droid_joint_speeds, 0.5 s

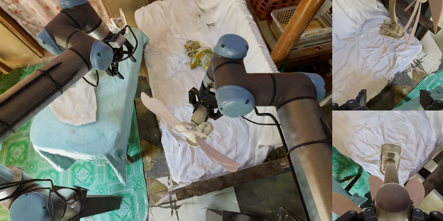R joints 96 -93 102 -89 -82 -142, 395 -160 344, -20 11 -97, -53 -85 1, 48. L joints 66 -75 87 -104 -114 -94, 556 146 351, -14 -38 -91, -93 36 -1, 88. Camera 114 -103 1026, 38 10 -92, 13 -99 -5

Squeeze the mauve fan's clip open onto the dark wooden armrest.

[0.00, -0.10, 0.09, 0.09, -0.17, -0.73, 0.91, -0.23, 0.67, -0.57, 0.54, -0.32, -0.73, 0.00]
